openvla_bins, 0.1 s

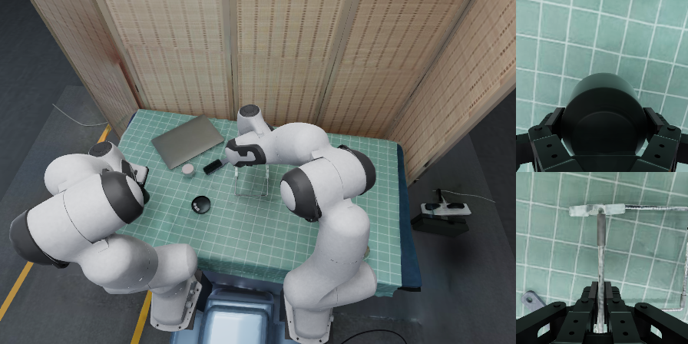R -34 -44 1237, -1 50 87, -4 87 -50, 5. L -491 90 1160, -2 49 87, -7 87 -49, 67. Camera 1171, 2 -49 -87

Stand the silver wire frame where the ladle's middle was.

128 127 126 128 128 128 0 128 128 128 128 128 128 83
